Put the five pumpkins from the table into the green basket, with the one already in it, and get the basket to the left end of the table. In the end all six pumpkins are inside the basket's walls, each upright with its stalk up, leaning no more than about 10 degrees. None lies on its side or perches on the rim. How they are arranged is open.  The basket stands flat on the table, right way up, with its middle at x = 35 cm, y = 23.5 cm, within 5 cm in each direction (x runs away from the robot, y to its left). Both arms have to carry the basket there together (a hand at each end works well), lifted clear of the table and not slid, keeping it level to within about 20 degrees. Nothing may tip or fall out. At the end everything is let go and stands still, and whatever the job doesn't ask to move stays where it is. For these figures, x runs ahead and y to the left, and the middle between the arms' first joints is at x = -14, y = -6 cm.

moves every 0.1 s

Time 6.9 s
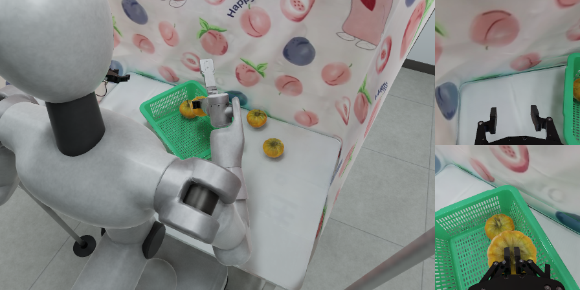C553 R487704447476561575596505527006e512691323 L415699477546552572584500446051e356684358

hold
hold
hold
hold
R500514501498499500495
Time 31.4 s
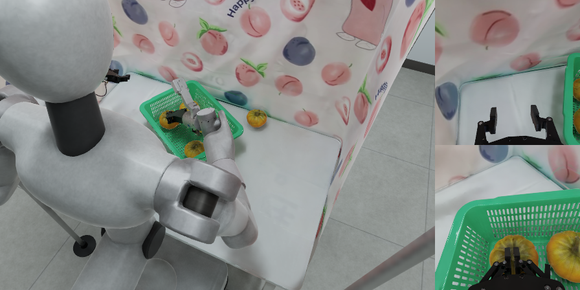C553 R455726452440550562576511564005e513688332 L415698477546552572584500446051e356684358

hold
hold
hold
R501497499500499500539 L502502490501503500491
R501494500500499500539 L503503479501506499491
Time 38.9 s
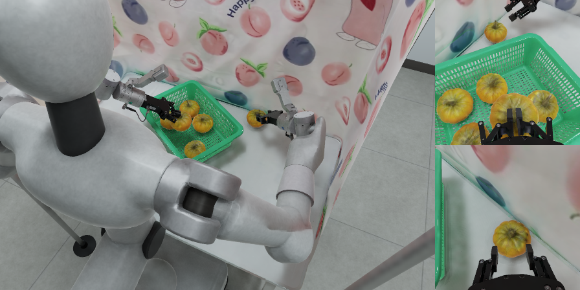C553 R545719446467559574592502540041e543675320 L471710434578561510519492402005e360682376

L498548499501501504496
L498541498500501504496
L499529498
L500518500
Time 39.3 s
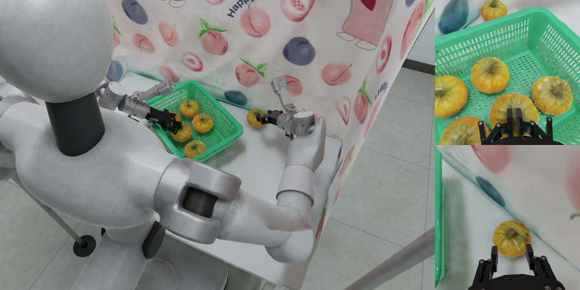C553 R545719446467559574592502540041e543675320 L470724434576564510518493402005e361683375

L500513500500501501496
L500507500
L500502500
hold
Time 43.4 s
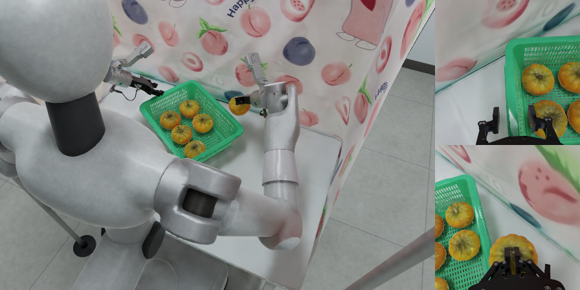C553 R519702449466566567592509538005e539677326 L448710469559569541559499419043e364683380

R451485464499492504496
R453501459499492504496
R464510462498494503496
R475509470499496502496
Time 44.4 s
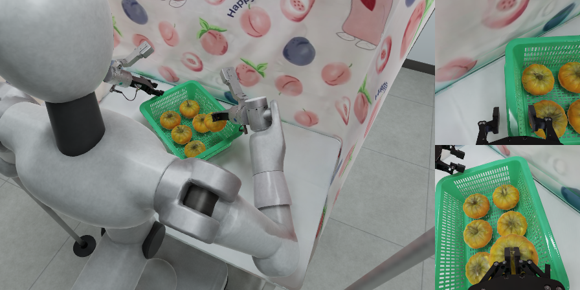C553 R500704431456566560587515548005e536681314 L448710469559569541559499419043e364683380

R501497501
R500498501
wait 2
R500513500501496501496
R500527499502492501496
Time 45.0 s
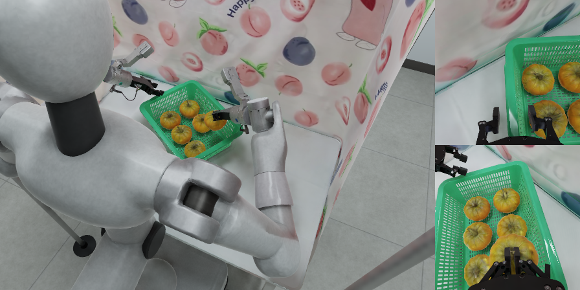C553 R500705432453563561585514551005e537680314 L448710469559569541559499419043e364683380

R502546496500490500496
R501552496501489500496
R501544497500491501496
R501533497499494501496
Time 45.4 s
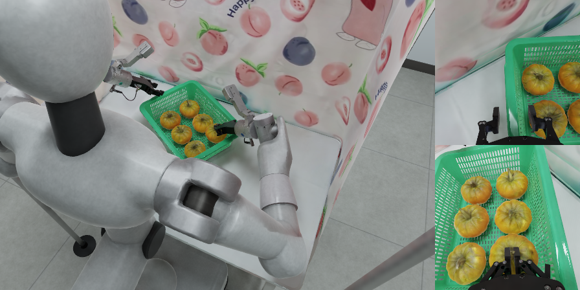C553 R501721431444561556577514562005e539679314 L448710469559569541559499419043e364683380

R500520499500496500496
R498515498
R497509498
R497506498
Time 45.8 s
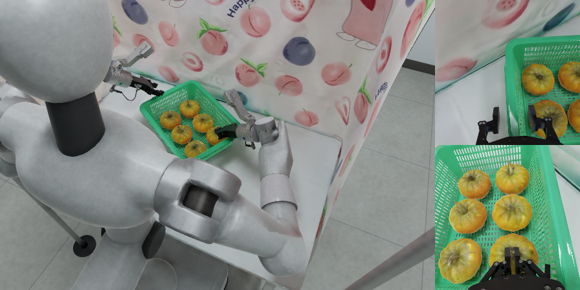C553 R501725431443561555576514564005e539679315 L448710469559569541559499419043e364683380

R497504498
R497504498
R498504498
R499503499
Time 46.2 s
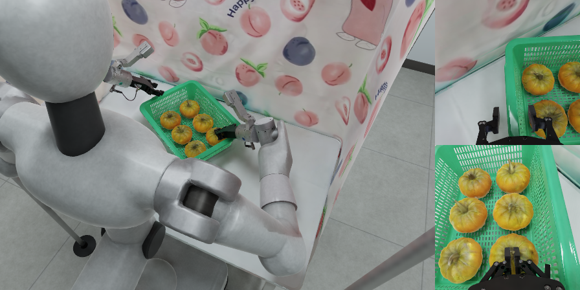C553 R501726431443561554575514564005e538679315 L448710469559569541559499419043e364683380

hold
hold
hold
hold
R500497500500500500540
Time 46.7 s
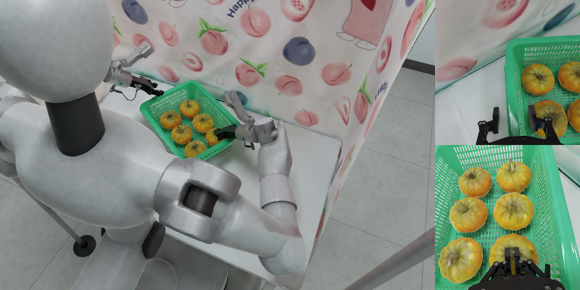C553 R501726431443561554575514564008e538679315 L448710469559569541559499419043e364683380

R500494500500500500540
R500489500500500500531
R501484501500500500512
R502479501 L499500500
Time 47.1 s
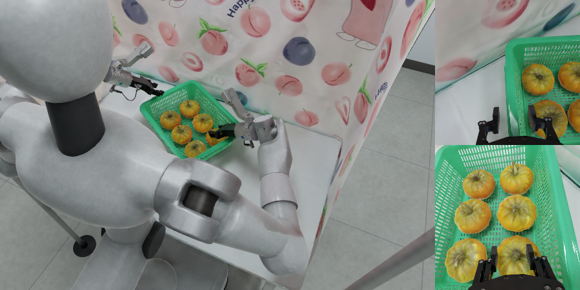C553 R499723430442562553575515565043e539679314 L448710469559569541559499419043e364683380

R503475502
R497480503503507501500 L499500500499500500500
R490486504505513501500
R480492498505519503500
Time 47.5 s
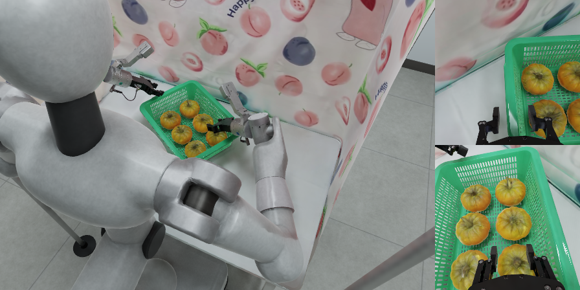C553 R498716432451559563583511555043e534682310 L448710468559570541559498419043e364683380

R476491495506524505500
R476492488507525507500 L499500500e495496503
R478493484507525508500 L498500500499499500500e494495503
R484494479506526509500 L498501500
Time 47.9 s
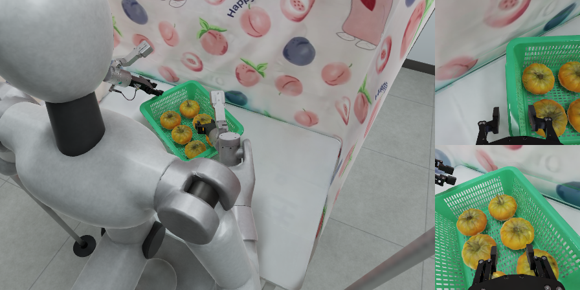C553 R490712429474549583596513523043e512690294 L447710469559570541559498419043e362682381

R488494475506526510500
R494496470505525511500
R497499466504524511500 L500500499498500500500
R501501462504524513500
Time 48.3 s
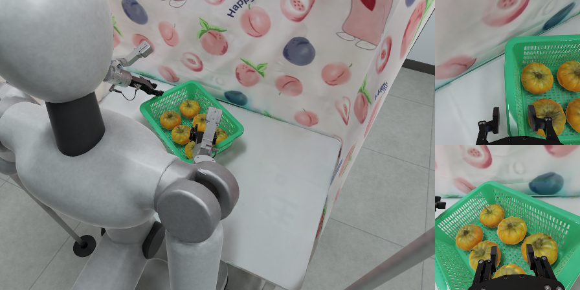C553 R490709418501538593596525489043e489686277 L447710468559570540559497419043e362682381

R504502460504523515500 L498500501
R509504458503522516500e479471462 L498501500
R512505458503521518500e490471466
R515505462502517519500
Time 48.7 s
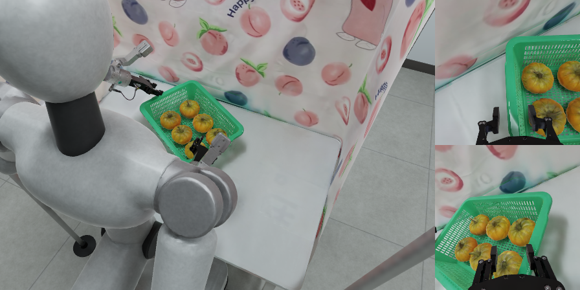C553 R494709403520535592579549464043e479676263 L447710468559570540559497419043e362681381

R517506465500515522500 Le493495503
R521504478498512523500e501487487 Le493494504
R518504489497509524500e511499495 L498500501500500500500
R512500503498503517500
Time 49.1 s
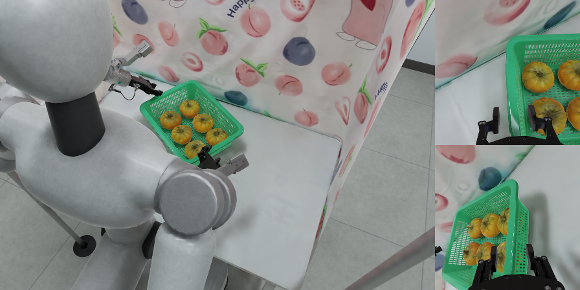C553 R499712396520545587552571452043e478671258 L447710468558571540559496419043e360680382

R508498511498500513500
R507497509499500506500e510511508
R508495504e511505502
R503498500
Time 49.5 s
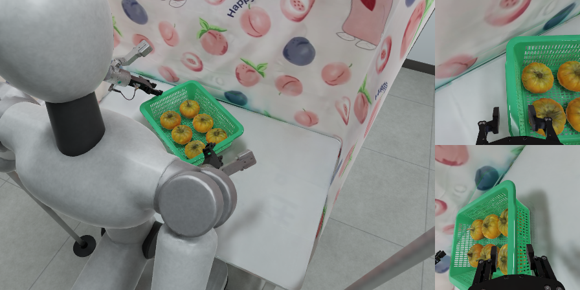C553 R501712398516548586546574450043e481674261 L447710468559570540559496420043e360680382

hold
hold
hold
R501504507495498501500 L504510503499500501500
R502511514490496502500 L509520506
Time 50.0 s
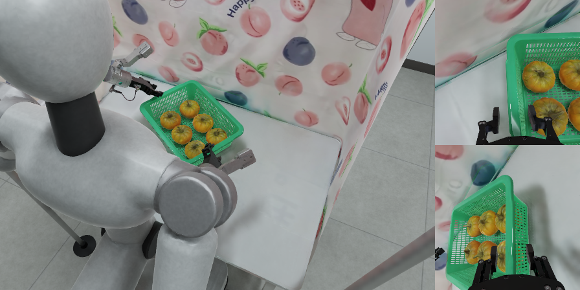C553 R500714399513553584546572447043e482677264 L447713469558571539559496420043e361680383

R507513525488496502500e517533540 L514522508499500501500
R510517529487497502500e522535550 L516522508
R509511528493498500500 L514515507
R506507522497500500500 L511511505
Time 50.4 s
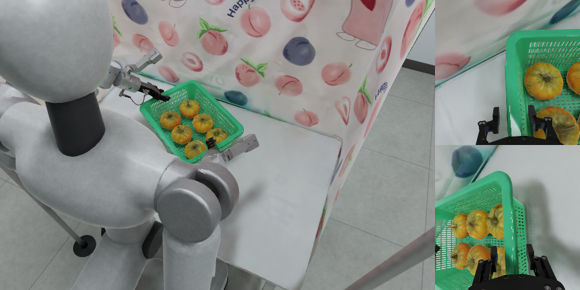C553 R501720408508565575546565439043e487687278 L453721472558572539559496420043e366682385

R503506510e511507513 L507504503
R502501504e512503504 L503500501
L501499501
hold
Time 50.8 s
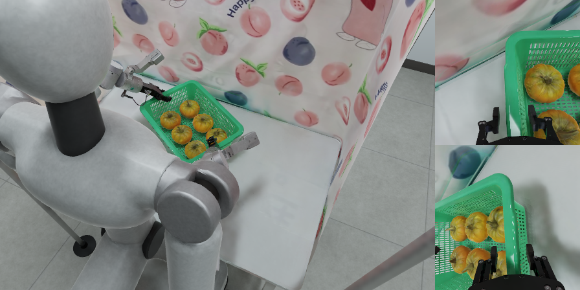C553 R502721410508566575546564438043e489689281 L454722472558572539559495420043e367682385

hold
L501498501
hold
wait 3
R500500500500500500494 L500500500499500500494
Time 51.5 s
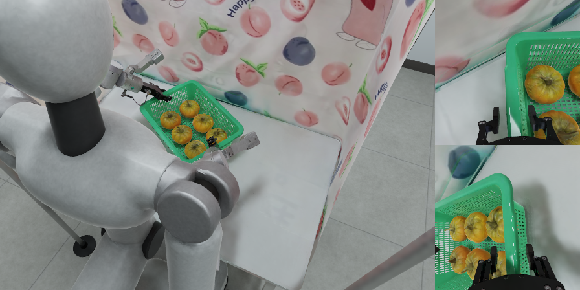C553 R502721410508566574546564438042e490689281 L454722473558572539559496420043e367682385

R500500500500500500494 L500500500499500500494
R500500500500500500489 L500500500500500500489
R500500500500500500489 L500501499500500500489
R500500500500500500489 L500500499500500500489
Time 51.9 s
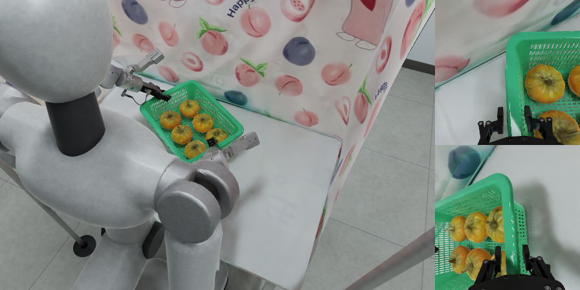C553 R502721410508566574546564438030e490689281 L454722473558572538559495420029e367682386

R500500500500500500489 L500500500500500500489
R500500500500500500489 L500500500500500500489
R500500500500500500489 L500500500500500500489
R501500500500500500489 L500500500500500500489
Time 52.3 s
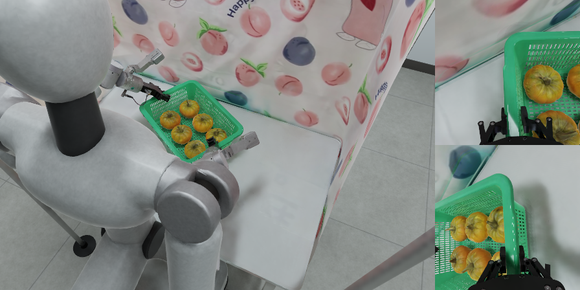C553 R502721410508566575546564438017e490689281 L454722472558572538559495420020e367682386

R501501500500500499491 L500500501500499500494
R501501499500500499492 L500500501500499500494
R501501499500500500495 L499500500500500500494
R500501499500500500495 L499500500500500500504
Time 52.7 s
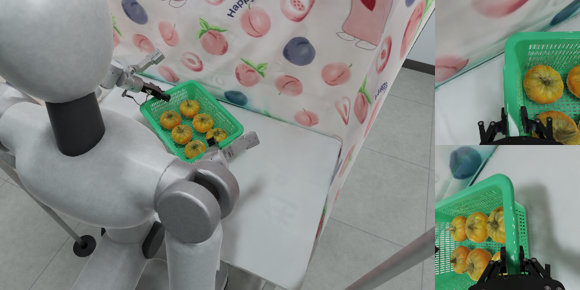C553 R502721410508566575546564439016e490689281 L454722472558572538560495420020e368682385

R500497499500500500504 L498496500
R499493499 L498492499
R498488501500499500500 L494486499501499500500
R497485503501498500500e517501502 L491483500502497500500
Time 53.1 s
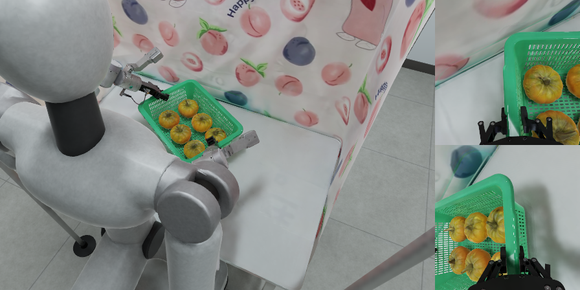C553 R501719410507567574546564438016e490689281 L452719471557573539560495420020e366682384

R495485507503496500500e522502502 L485481501503495500500
R494486510505494499500 L480479501504494500500
R491489514506492500500 L474480501506493501500
R489492517507491500500 L470481501507491501500e484499482
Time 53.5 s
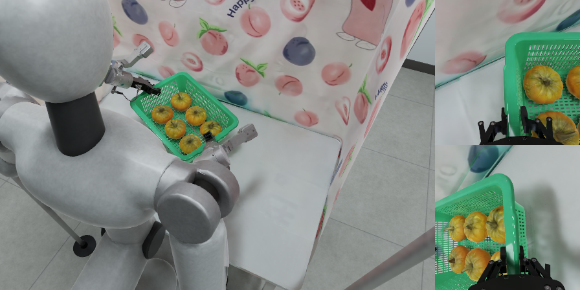C553 R498715414500562579551568447017e497689283 L445711471553570548567500426020e363683379

R488495521507490501500 L467484501506490501500e484499480
R486497523506490501500 L465486502506490502500
R485496527504490500500 L463490504504489501500
R484495530503490500500 L462493506502489501500
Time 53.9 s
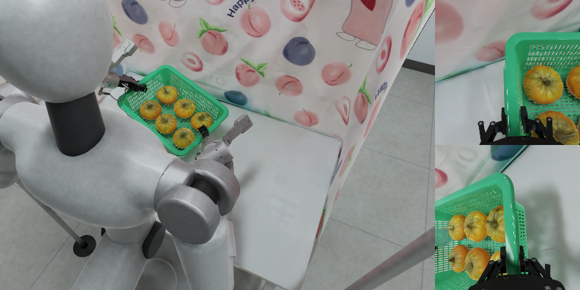C553 R492715423487557581557571459017e501691290 L431707471544568559577505436020e359683371

R483494533502489500500 L462495508501489501500
R482494535502489500500 L462496509501489500500
R482494536501490499500 L462499510501488500500
R481495536500490499500 L462502510500488500500e493497491
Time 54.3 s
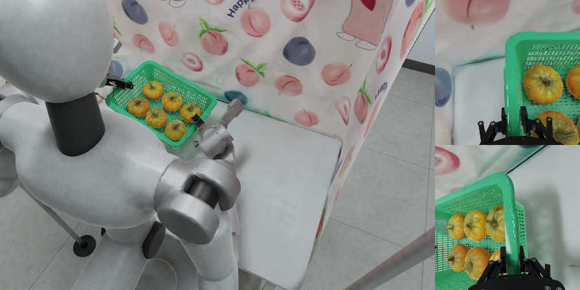C553 R484715435475557578562571468017e505693305 L417706474535568565586505449020e358684365

R480493537499491498500 L463506511498489499500e491495497
R479492537497491498500e510495550 L463509513496491499500
R480492535497492497500e511492550 L465512513495491498500
R482493534497492496500 L469513513496492497500
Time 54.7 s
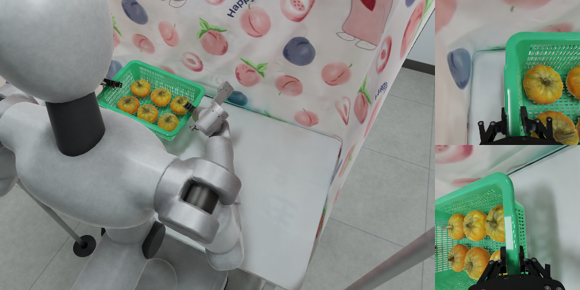C553 R475715448468563571568567472017e507692323 L404711478529570565591499459020e356683365

R483497530497493497500 L472515511496493497500
R484499528498495497500 L475516511497493498500
R488503522500496498500e511489526 L480515509498495499500e492495502
R491505517501497499500e516489519 L484515507499496500500e490493501
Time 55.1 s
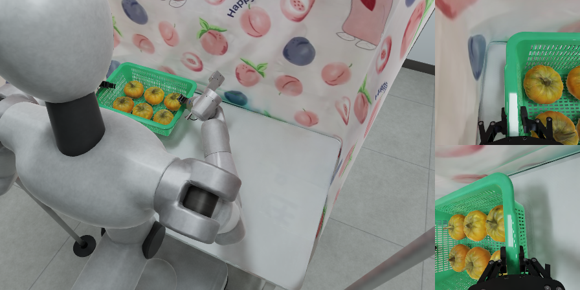C553 R469718457465566566572564474017e508688335 L395717482527572564594495467020e355682366

R496507510 L490514503
R498507507 L494513501
R500505504 L496510501
R500503503e511495504 L497508500
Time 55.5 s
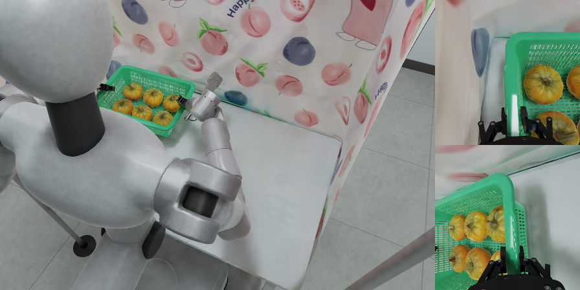C553 R468721459464566566572564475016e510687337 L394721483526572564595495468020e353681365

R500501502e511495504 L497505500
R502500501 L498502500e495497500
R501500501 L498502500
L498501501
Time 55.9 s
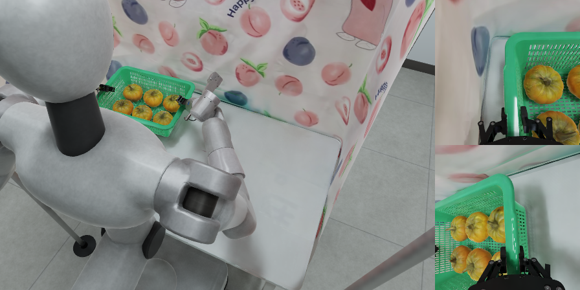C553 R468721459464566566572564475016e513686338 L394721483526572564595495468020e353680365

L498501501
L498501500
L498501500
L498501501
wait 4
R501500500500499500528 L499500500500499500525
R501500500500499500528 L499500500500499500525
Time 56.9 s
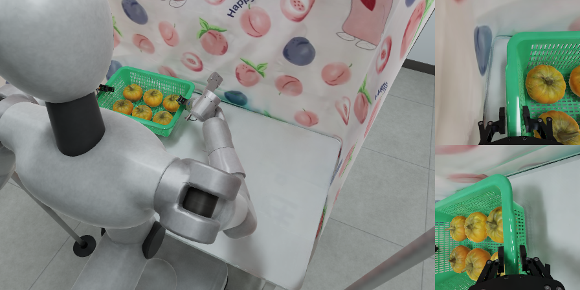C553 R469721459465566566573564475031e513686338 L392722483524573564595496469033e352680366

R499500500500500500521 L501500500500500499517
R497498500500499500506 L504500499
R497498500 L503500499
R498498500 L502499499
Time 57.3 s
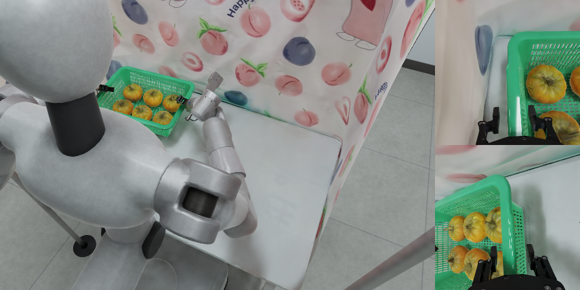C553 R469721459465566566573563476044e514686338 L392722483525573564595496469043e352680365

R498499500
hold
R502493494 L499492494
R506486487 L496484488
R513474480 L492472481
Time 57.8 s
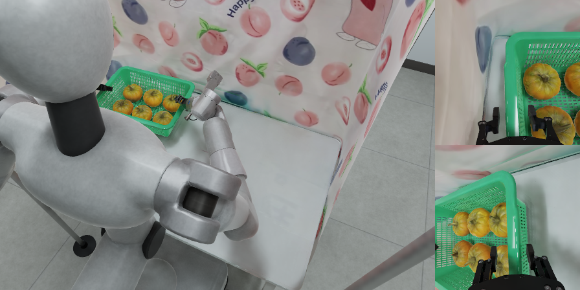C553 R469717455464566565574563477044e514686336 L392717479525573564595495468043e351680363

R518466477 L490463477501500501500
R515469482 L492467482e486490485
R512476487 L494475487e485489490
R508488493e508499495 L495487493
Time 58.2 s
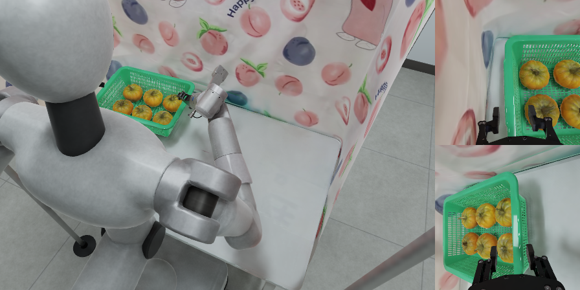C553 R473706448464566565573564476044e517687332 L389706472525572565595495468043e347677358

R505496499e507498498 L498496498
R504500500
hold
hold
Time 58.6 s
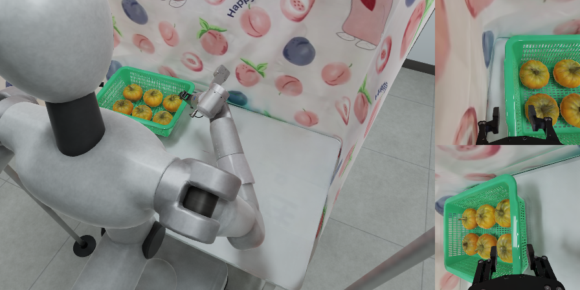C553 R474705448464566566573564476044e519686331 L389705472525572565595496468043e347677358

hold
hold
hold
hold
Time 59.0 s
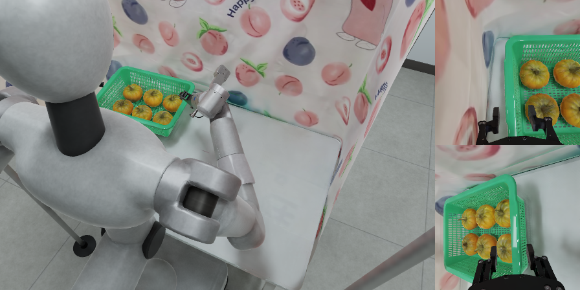C553 R474705448464566566573564476044e519686331 L389705472525572565595496468043e347677358

hold
hold
hold
hold
